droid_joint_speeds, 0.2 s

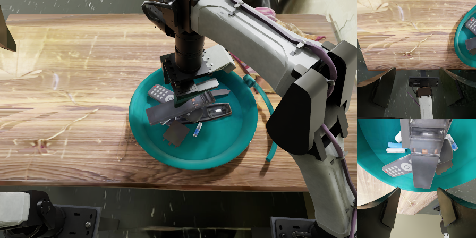R joints 43 136 134 -88 -2 111, 315 38 119, -3 1 -100, -93 -38 2, 73. L joints 12 86 111 -88 4 10, 276 357 317, 46 1 -89, 1 -100 -1, 87. Camera 7 -1 599, 43 5 -90, 5 -100 -2

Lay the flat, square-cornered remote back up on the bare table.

[0.00, -0.04, -0.06, 0.04, 0.01, 0.01, 0.16, 0.00, 0.00, 0.00, 0.00, 0.00, 0.00, 0.00]
